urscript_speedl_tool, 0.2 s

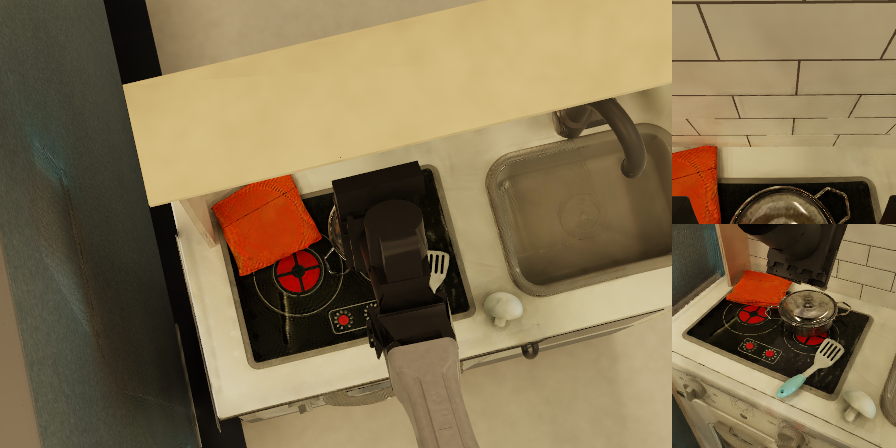R 45 1359 259, -18 64 74, 97 0 23, 39. Camera 1438, 0 98 18, 100 0 0

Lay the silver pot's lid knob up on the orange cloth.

speedl(in_tool([-0.017, -0.002, 0.012, 0.00, -0.01, 0.00]), a=5)
rq_move(118)
